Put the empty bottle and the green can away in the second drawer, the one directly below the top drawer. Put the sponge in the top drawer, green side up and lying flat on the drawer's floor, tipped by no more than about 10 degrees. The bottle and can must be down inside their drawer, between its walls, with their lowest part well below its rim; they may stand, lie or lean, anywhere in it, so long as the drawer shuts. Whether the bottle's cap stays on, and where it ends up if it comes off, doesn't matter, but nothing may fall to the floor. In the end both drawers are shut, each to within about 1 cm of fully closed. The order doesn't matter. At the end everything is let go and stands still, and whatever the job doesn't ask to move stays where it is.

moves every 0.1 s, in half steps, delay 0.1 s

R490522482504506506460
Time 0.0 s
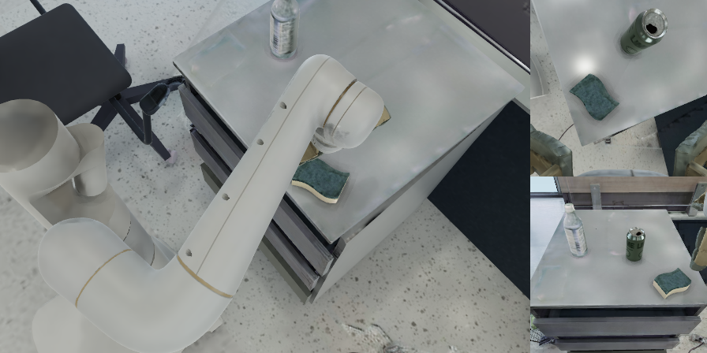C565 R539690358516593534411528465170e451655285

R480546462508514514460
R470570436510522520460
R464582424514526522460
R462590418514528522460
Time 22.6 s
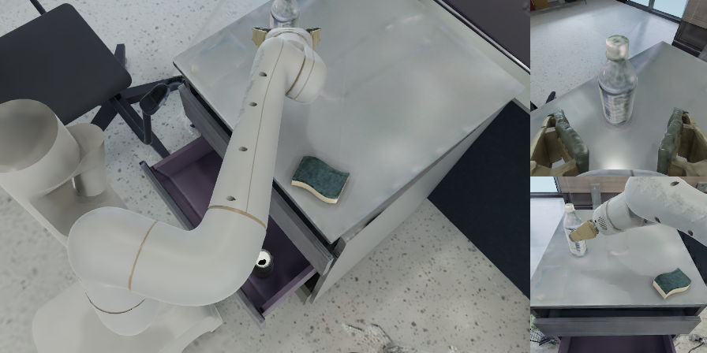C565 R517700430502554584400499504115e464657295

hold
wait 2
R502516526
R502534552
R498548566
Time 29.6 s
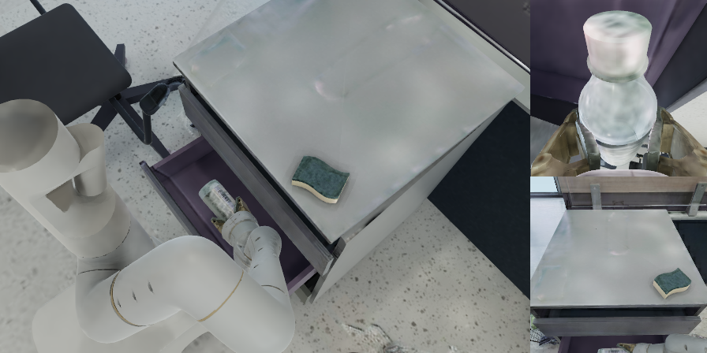C565 R474810371468573561577483561070e490679288

R470562524478512490490
R472562518480508490490
R480584512488504494490
R486602508494500500490
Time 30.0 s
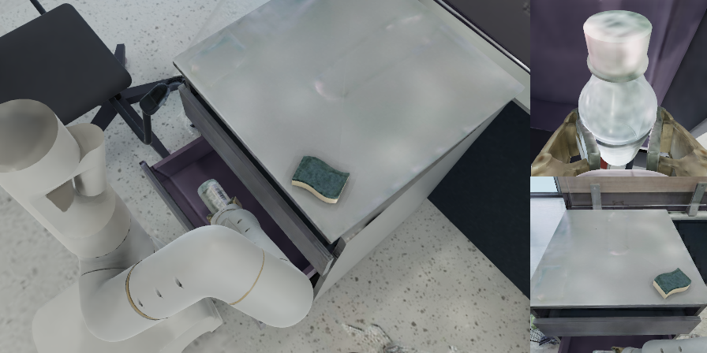C565 R471825376479583552580484557070e500688296

R492598504
R492584502
R494562502
R496544500
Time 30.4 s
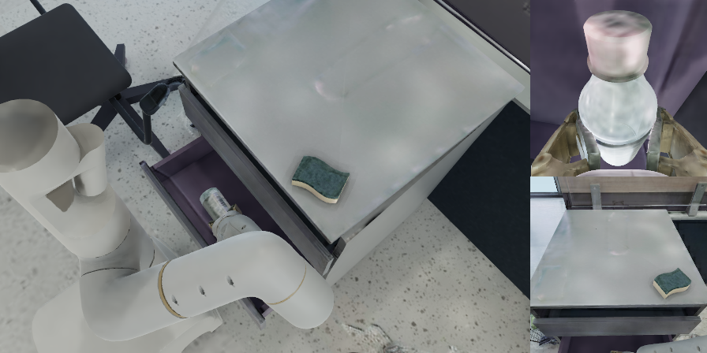C565 R470841377478583551581486557070e513705298

R498522500
R498510500
hold
hold
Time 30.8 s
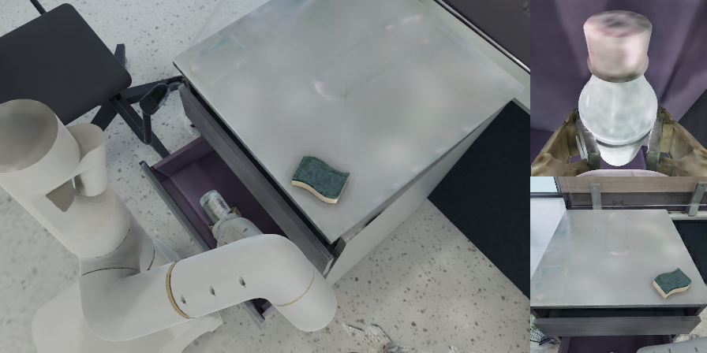C565 R470844377478583551581487557070e515710298

hold
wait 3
R500500500500500500523
R500500500500500500523
R500500500500500500519
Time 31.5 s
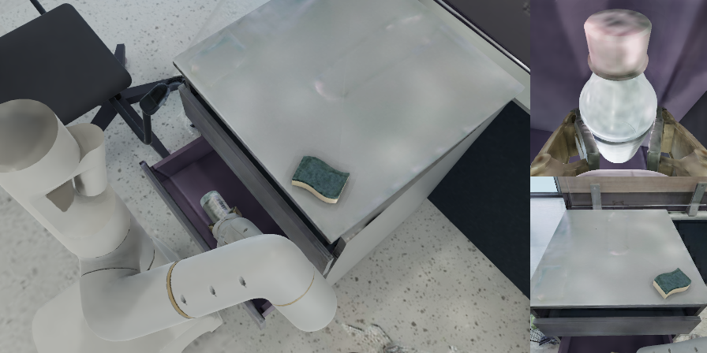C565 R470844377478583551581486557089e515710298

hold
hold
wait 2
R504468494
R506436486
